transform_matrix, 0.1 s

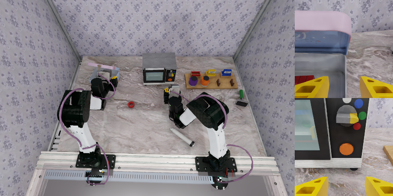R 408 -94 75, 99 4 -14, 5 -100 0, 39. L 474 269 108, 95 -21 -23, -21 -98 3, 32. Camera -167 13 906, 53 4 -85, 3 -100 -2
right matrix: 0.143 0.045 0.989 0.408 0.005 -0.999 0.045 -0.094 0.990 -0.002 -0.143 0.075; gripper: 0.039
left matrix: 0.233 -0.210 0.950 0.474 -0.019 -0.977 -0.211 0.269 0.972 0.031 -0.232 0.108; gripper: 0.032

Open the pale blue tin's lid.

right gripper: 0.040
left matrix: 0.121 -0.188 0.975 0.475 -0.005 -0.982 -0.188 0.268 0.993 0.017 -0.119 0.122
